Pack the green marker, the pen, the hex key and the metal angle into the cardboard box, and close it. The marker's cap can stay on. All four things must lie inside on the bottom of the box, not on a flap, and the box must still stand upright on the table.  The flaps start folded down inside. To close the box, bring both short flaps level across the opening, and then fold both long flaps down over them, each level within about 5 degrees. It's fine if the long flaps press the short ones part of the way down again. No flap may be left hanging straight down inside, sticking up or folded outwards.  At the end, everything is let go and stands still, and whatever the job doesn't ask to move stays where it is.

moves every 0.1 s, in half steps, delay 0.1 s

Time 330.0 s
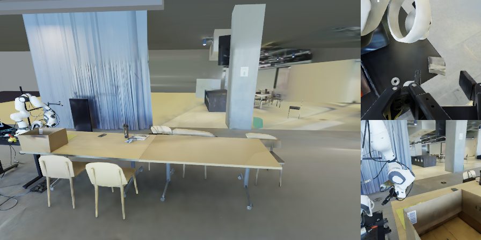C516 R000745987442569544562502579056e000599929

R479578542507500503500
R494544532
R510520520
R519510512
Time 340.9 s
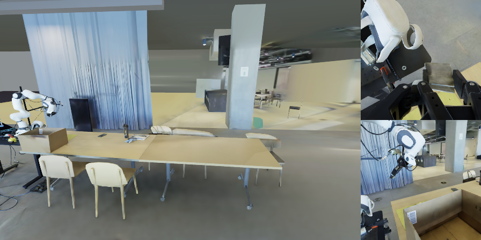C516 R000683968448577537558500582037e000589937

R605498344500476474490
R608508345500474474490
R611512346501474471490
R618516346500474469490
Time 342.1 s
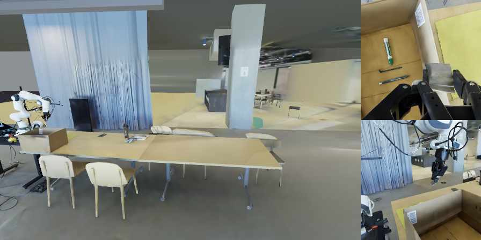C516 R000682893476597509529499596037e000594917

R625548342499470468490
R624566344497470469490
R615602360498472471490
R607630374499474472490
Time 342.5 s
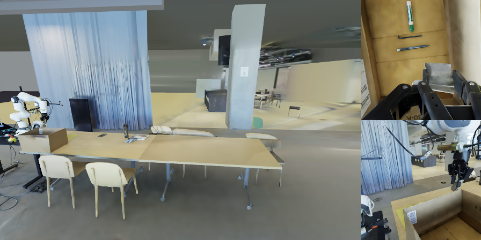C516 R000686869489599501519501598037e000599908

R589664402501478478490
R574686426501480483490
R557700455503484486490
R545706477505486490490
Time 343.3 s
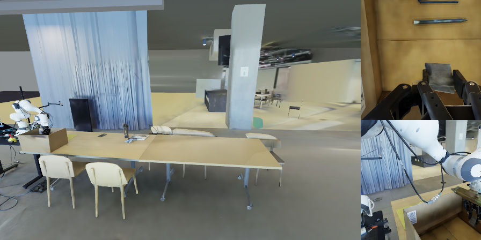C516 R000737853497600500510500600037e000619892

R515690512501494494490
R515672509501496494490
R517636508500498493490
R522610505500498493490
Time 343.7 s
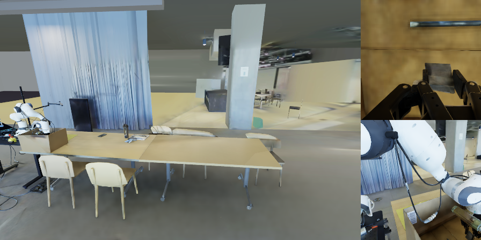C516 R000761854496600500508500600037e000629888

R524572504500498493490
R524546504501498494490
R521528503501498494490
R519522504501498494490
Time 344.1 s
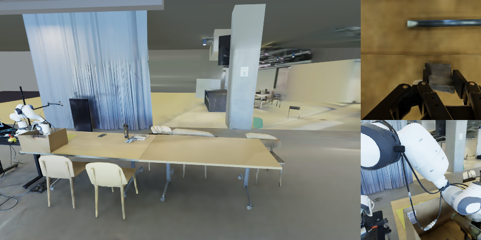C516 R000768854497600500508500600037e000634887

R516522507
R513524509
R511524507
R510520505
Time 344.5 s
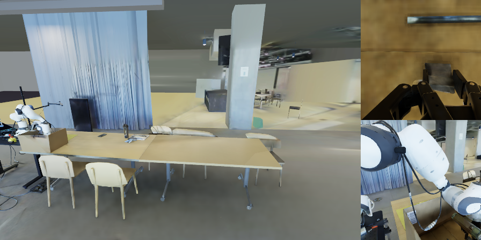C516 R001769854498600500508500600037e000635887

R506512501
R504502500
R502496499
R499494498
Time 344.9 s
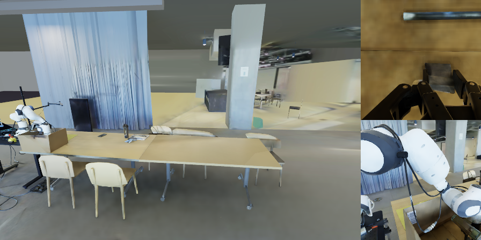C516 R002771855499600501508499600037e000637886

R497494499
R497496502
R497496502
R497496502
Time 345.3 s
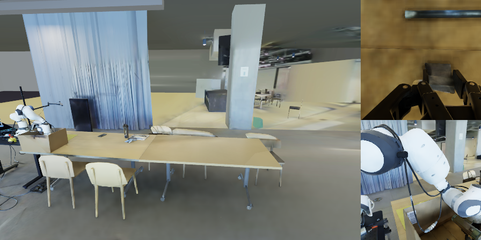C516 R002771854499600501507500600037e000637886

R497496502
R497496502
R497496502
R497496502
R497496502
R497496502
R497498502
R495498503
R495500503
R495500503
R494500501500500500518
R494500501500500500518
R494500501500500500518
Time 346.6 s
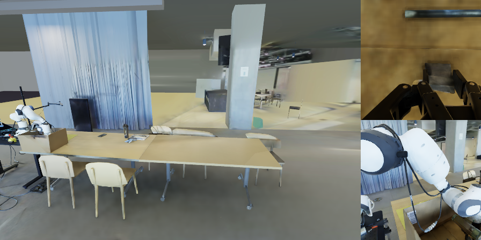C516 R002771855500600501508499600043e000637886

R496500500500500500512
R499500498
hold
hold
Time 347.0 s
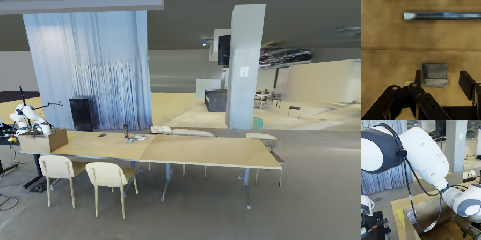C516 R001770855499600501508499600055e000637886

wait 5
R507508500
R514516500
R521524499
R526532500
R529536498
R534538498
R533534496
R530530495
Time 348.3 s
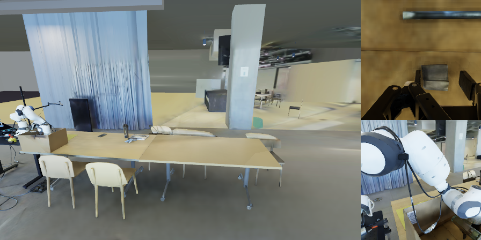C516 R002773855499600501508499600055e000639886

R525524494
R522520493
R522516493
R520514494
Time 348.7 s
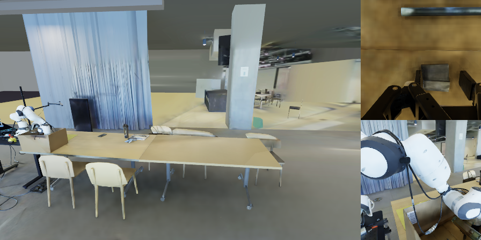C516 R003775855499600502508498600055e000641886

R520514494
R518514496
R514512496
R508506497
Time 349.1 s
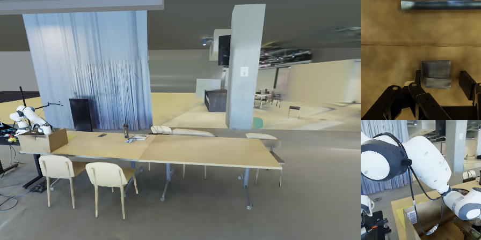C516 R005776855500600501507499600055e000643886

R502502496
hold
R494498499
R493498500
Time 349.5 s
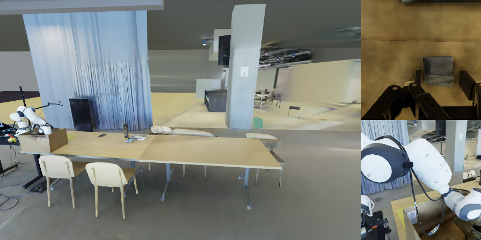C516 R006777854500600501507499600055e000644886

R494498501
R494498501
R494498501
R494498501
R494498501
R494498501
R494498501
R494498501
R496498500
R496498500
R497498502
hold
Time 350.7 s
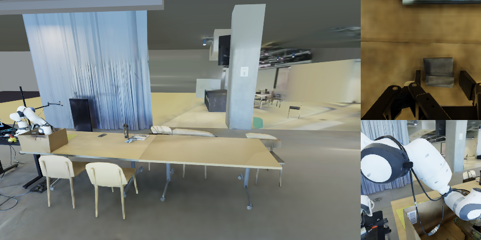C516 R006777854499600501507499600055e000644886

hold
R502498499499494498500
R504496495499486498500
R504496495499486498500
R505496497499488498500
R505496497499492498500
R506496499
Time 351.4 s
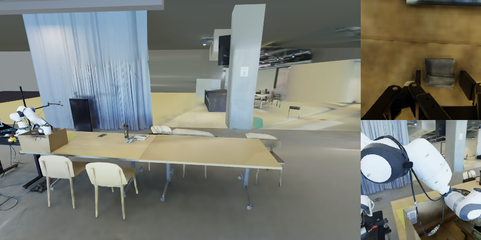C516 R005777854499600501503499600055e000644886

R506496499
R506496499
R506496499
R506496499
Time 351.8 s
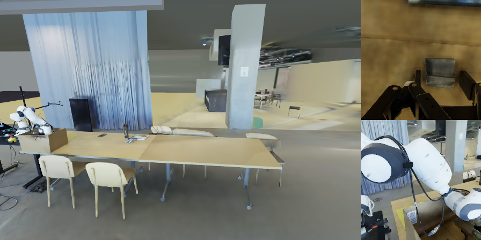C516 R005777854499600500501500600055e000644886

R506498499
R506498499
R503500498
R503500498
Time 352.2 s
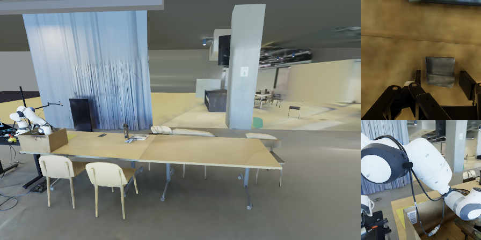C516 R006776854500600500501500600055e000644886

R503500498
R503500498
R503500498
hold
R502502499500500500460
R502502499500500500460
R502502499500500500460
R502502499500500500460
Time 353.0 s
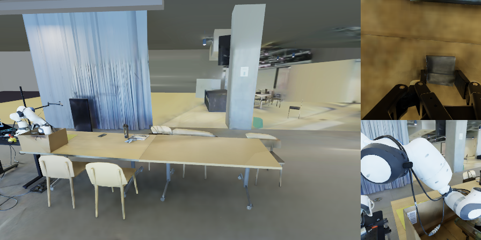C516 R006776854500600500501500600037e000644886

R501502502500500500463
R501502502500500500463
R501502502500500500463
hold
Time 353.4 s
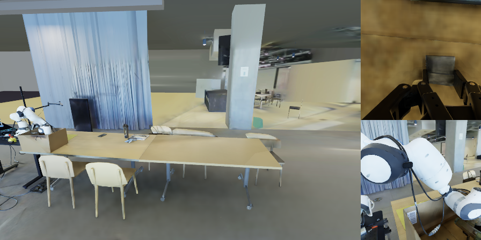C516 R006776854500600500501500600037e000643886

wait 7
R492478503498496501490
R483452503499492503490
R449438509497472507490
R410430514494454513490
R369430521493442519490
R346432526494434520490
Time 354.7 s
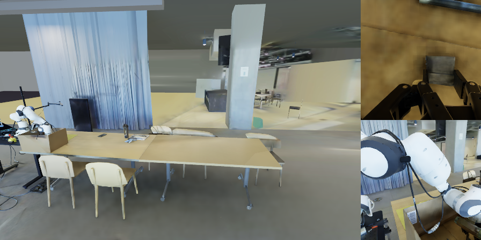C516 R002770854498600497483502598037e000637887

R336440517493426526490
R337446510491418531490
R351460492490414537490
R365472481489414542490
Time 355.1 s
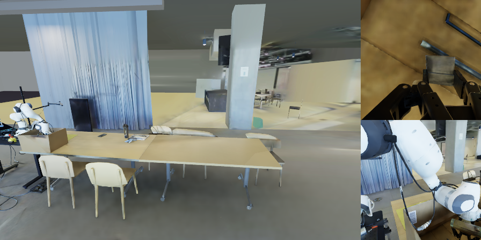C516 R000765854487599489445502584037e000626888

R384482466488414545490
R399490455485414547490
R406494448486414549490
R412496446484414550490
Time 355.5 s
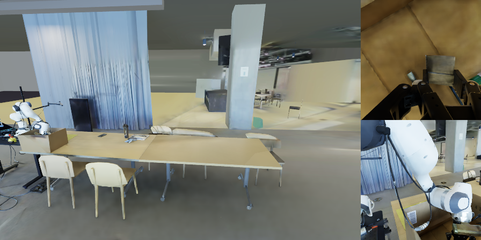C516 R000766848474593474415491552037e000623889

R418498440484416550490
R421502438483416548490
R436506436487436539490
R449510437492454529490
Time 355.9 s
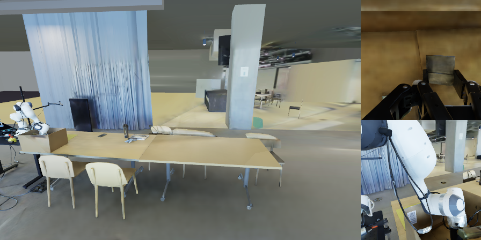C516 R000767838469583454405472515037e000624890

R468504445496474517490
R480500449498486508490
R491494459499494503490
R499494461
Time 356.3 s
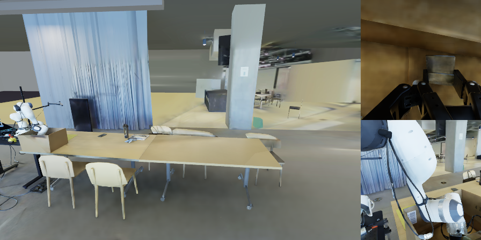C516 R000768831467579449407465506037e000624890

R502496473
R503500482
R501504490
R500504493
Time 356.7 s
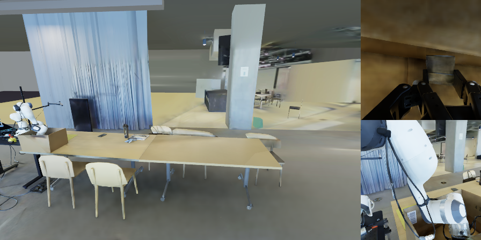C516 R000766828467579448407465506037e000624889

R499504494
R500504493
R499504494
R500502496
hold
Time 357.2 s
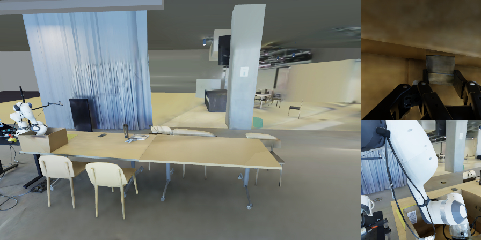C516 R000767828468580449406466505037e000625889

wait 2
R499494498
R500488496
R499480494
R497474492
R499466491
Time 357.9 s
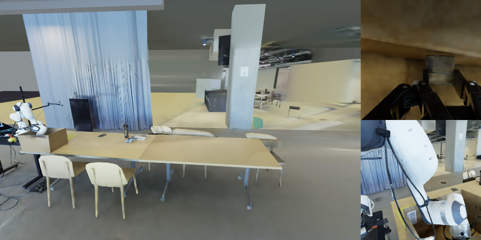C516 R000767827468580449406466505037e000624889

R497460492
R499460494
R496460498
R495466508
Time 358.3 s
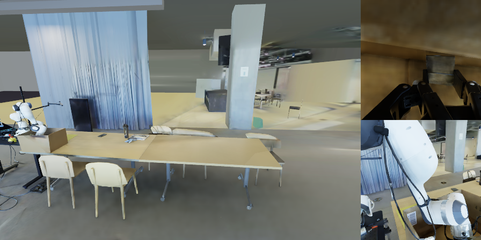C516 R000765826469580449406466504037e000624889

R494470518
R493472530
R492474540
R488474552
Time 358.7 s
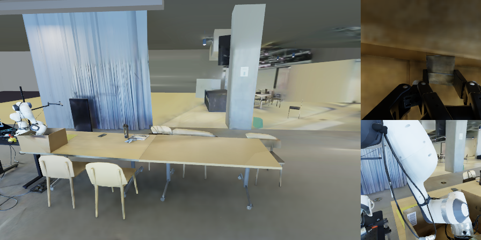C516 R000764826470580448406467504037e000623889

R486474561
R483476560
R482476558498504504490
R479490546498506504490
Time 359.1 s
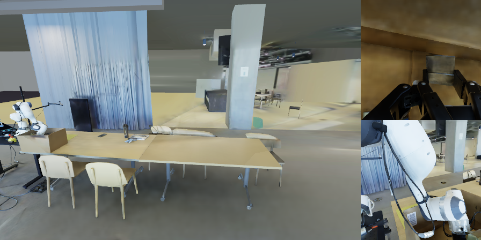C516 R000763831471581449406467501037e000622890

R479504534498508504490
R478510518497508502490
R480514503497508502490
R484510489497508502490
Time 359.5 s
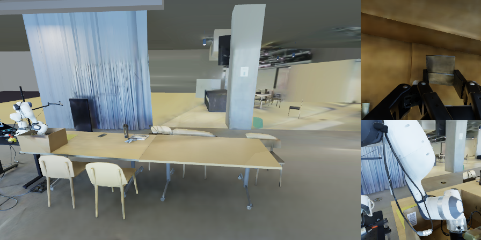C516 R000765833470581449406466502037e000622891

R488504477497506502490
R496494479496506500490
R499484484
R501478497
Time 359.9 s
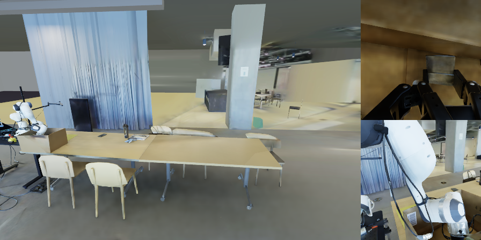C516 R000765829469580449406466504037e000623890

R501472509
R498468523
R497464533501502502490
R495464548503502501490
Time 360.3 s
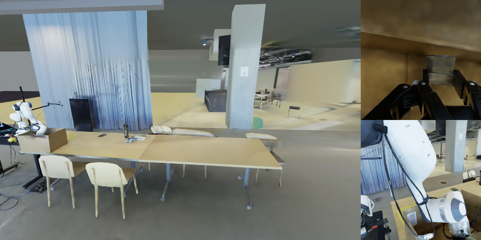C516 R000764829470580449406467504037e000622890

R490464560506504501490
R484462572508506502490
R481458578508508502490
R479452579509508504490
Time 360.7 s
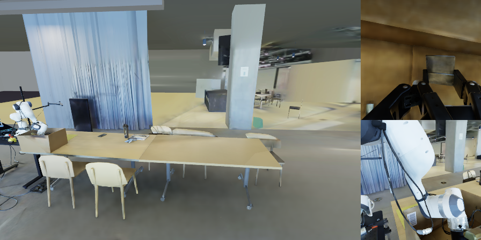C516 R000762835471582451405468503037e000620892

R477448580509508504490
R476444579509506504490
R473442578509506504490
R471438575509506504490
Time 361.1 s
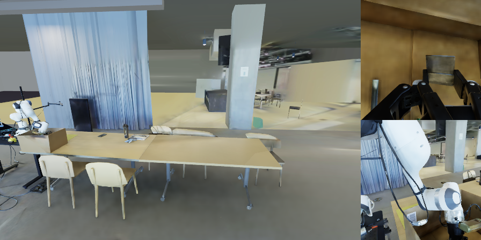C516 R000757843471585455405469503037e000615895

R470436573509508504490
R470434568509508504490
R469432567509508504490
R469432564509506504490
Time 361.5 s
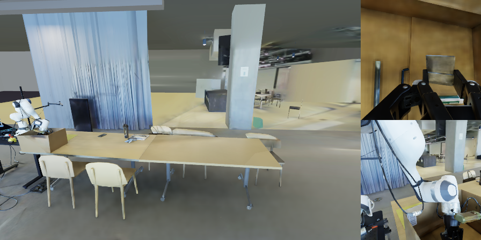C516 R000751851471587460405470504037e000610898

R468430562509506504490
R468428558507506503490
R467426556507506503490
R465424553504504502490
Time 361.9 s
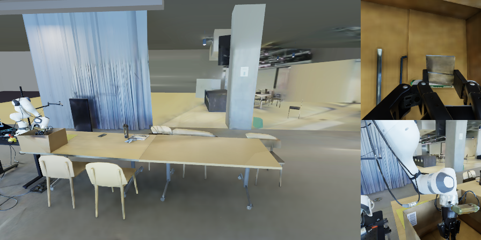C516 R000743856472589464404471504037e000605902

R465424550
R464424548502504503490
R465422546
R464422541504504502490
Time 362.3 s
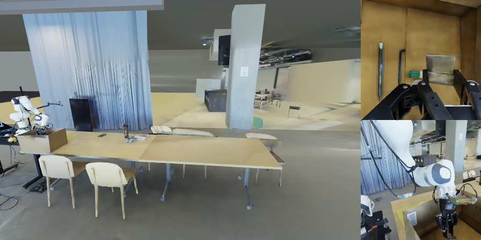C516 R000734861473590464404473504037e000601907

R464422537
R464422532
R464422529504504502490
R465420527
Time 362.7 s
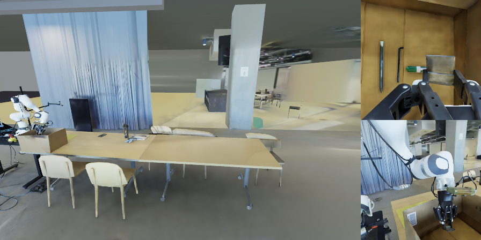C516 R000724862474590465404474504037e000597911

R465418524503504501490
R466414517
R465410512503504501490
R463404502504504500490
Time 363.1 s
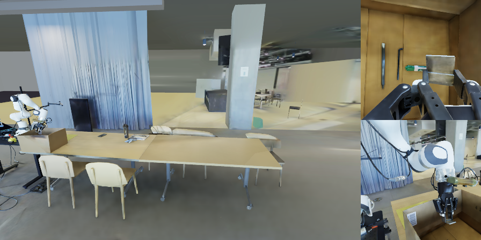C516 R000713862476591466403476504037e000593916

R467398492506504499490
R468390475506504499490
R473386460506504499490
R476388442508504497490
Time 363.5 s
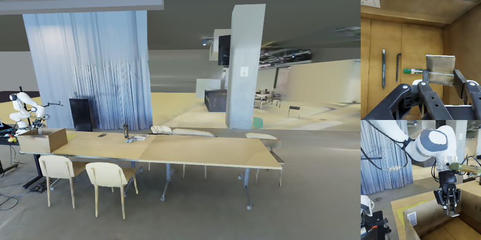C516 R000699856478592467402478504037e000591920

R478394431510504496490
R480408418510504496490
R484422411511504495490
R487442404511504495490
